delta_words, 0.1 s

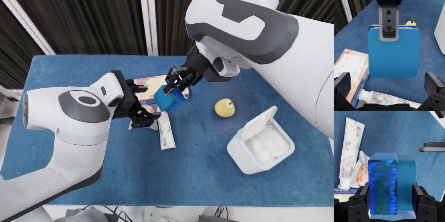R 23 607 311, -54 80 -27, -71 -60 -36, 43. L -44 626 279, 69 64 34, 45 0 -89, 85. Camera 853, 0 93 37, 100 0 0

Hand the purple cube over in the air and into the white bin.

R right 35 up 24 near 24 tipaway 1 tipright 2 close 13 L left 40 up 5 near 9 cw 1 tipleft 2 open 1
